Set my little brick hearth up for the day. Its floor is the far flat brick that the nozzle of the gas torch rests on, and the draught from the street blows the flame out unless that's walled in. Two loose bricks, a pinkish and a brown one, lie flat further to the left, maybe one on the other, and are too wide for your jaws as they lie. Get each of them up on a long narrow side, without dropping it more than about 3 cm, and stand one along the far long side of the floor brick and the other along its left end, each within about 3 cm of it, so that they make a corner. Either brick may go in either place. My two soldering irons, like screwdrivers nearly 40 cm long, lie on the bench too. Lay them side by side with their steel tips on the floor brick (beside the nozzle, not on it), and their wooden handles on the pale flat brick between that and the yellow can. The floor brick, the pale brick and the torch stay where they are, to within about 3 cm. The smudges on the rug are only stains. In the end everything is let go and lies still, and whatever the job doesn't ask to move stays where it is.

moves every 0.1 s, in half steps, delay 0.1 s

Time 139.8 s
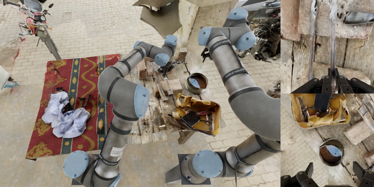C557 R610672412500600500410500545087 L547723433500600500597500524011

L499528498
L499524498
L499520498
L499518498
L499514498
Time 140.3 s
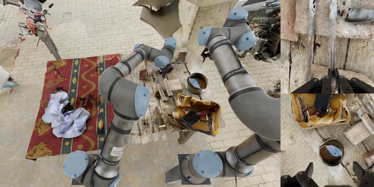C557 R610672412500600500410500545087 L547727433500600500597500524011

L499512498
L499508498500500500519
L499506498500500500519
L499504498500500500519
L499504498498500501519
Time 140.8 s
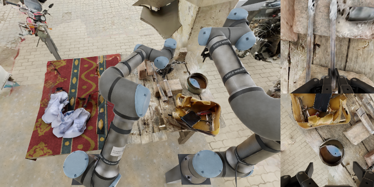C557 R610672412500600500410500545087 L547728433500600500597500524019

L499502498498500501511
hold
hold
hold
hold
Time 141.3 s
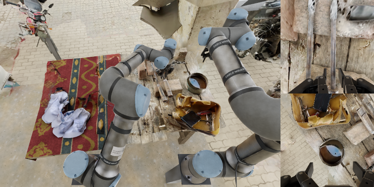C557 R610672412500600500410500545087 L547729433500600499597501524030

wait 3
L500488500
L500476500
L500464500
L500454500
L500448500
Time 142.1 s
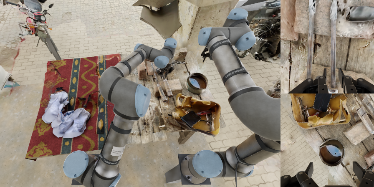C557 R610672412500600500410500545087 L547726433499600499597501524030

L500446500502500499540
L500446500502500499540
L500444500502500499540
L500444500502500499540
L500448500500500500540
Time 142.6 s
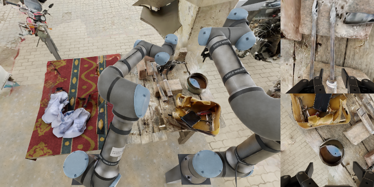C557 R610672412500600500410500545087 L547719433500600499597501524060

L500460500500500500527
L500472500500500500517
L500482500500500500518
L500488500502500499506
L500490500
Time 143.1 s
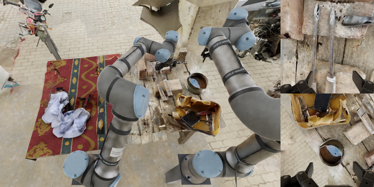C557 R610672412500600500410500545087 L547715433499600499597501524087

L500492500
L500496500
hold
hold
hold
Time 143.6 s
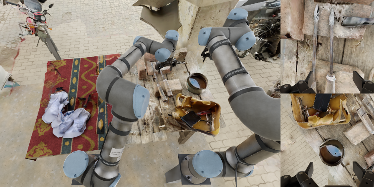C557 R610672412500600500410500545087 L547714433500600500597500524087

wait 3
L501494492501502502500
L500472472507504502500
L497442440514506504500
L493410400524510507500
L483386366532514507500
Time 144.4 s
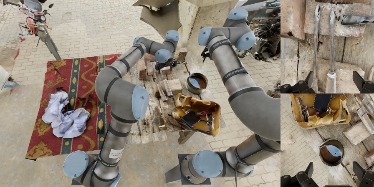C557 R610672412500600500410500545087 L546710429499600503597500523087

L472374337538516508500
L459376321540516508500
L451388320539514507500
L448408336535512505500
L456432371527508504500
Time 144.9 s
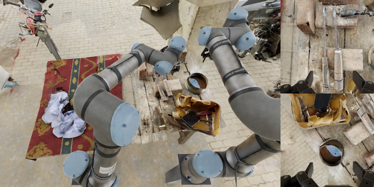C557 R610672412500600500410500545087 L541692405496597523599500515087

L467458413517506502500
L481476448511504501500
L490488472506502501500
L497494487
L499496493
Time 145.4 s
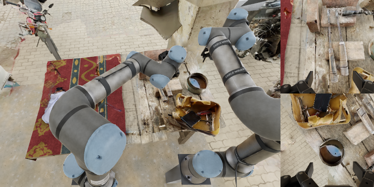C557 R610672412500600500410500545087 L537687394496595530599500513087

hold
hold
hold
hold
hold
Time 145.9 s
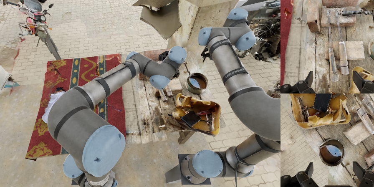C557 R610672412500600500410500545087 L538686393496595531599500512087

hold
hold
hold
hold
hold
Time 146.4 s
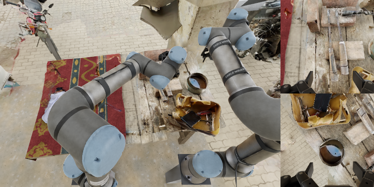C557 R610672412500600500410500545087 L538686393496595531599500512087

hold
hold
hold
hold
hold
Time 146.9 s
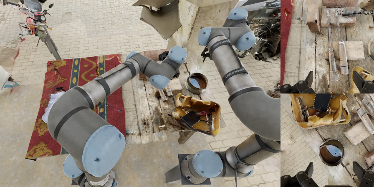C557 R610672412500600500410500545087 L538686393496595530599500512087

done
